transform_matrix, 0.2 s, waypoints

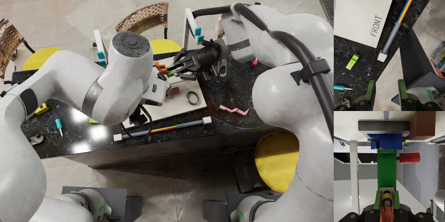R 498 20 131, -31 92 -25, -95 -31 1, 14. L 293 139 222, -9 17 -98, -77 -63 -4, 31. Camera 75 5 917, 32 2 -95, 4 -100 -1
right matrix: 0.068 -0.949 -0.307 0.498 -0.240 -0.314 0.918 0.020 -0.968 0.011 -0.250 0.131; gripper: 0.014
left matrix: 0.628 -0.772 -0.093 0.293 -0.754 -0.634 0.169 0.139 -0.190 -0.036 -0.981 0.222; gripper: 0.031

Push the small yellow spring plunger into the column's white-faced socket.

right matrix: 0.070 -0.947 -0.315 0.497 -0.234 -0.322 0.917 0.022 -0.970 0.009 -0.244 0.130; gripper: 0.000
left matrix: 0.630 -0.771 -0.092 0.293 -0.753 -0.636 0.169 0.139 -0.189 -0.037 -0.981 0.222
